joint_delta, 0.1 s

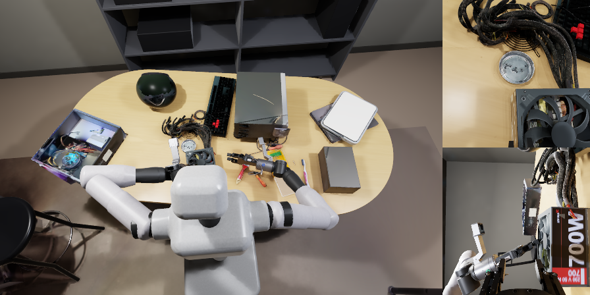R joints 0 53 -29 -91 114 45 32, 367 -98 151, 30 95 1, 0 1 -100, 43. L joints -83 50 116 -129 -130 -14 64, 362 128 95, 49 -8 -87, 10 -98 15, 19. Camera -177 -42 1332, 46 -1 -89, -7 -100 -2

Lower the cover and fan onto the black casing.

R500500500500500500500501 L480512487484479514512499
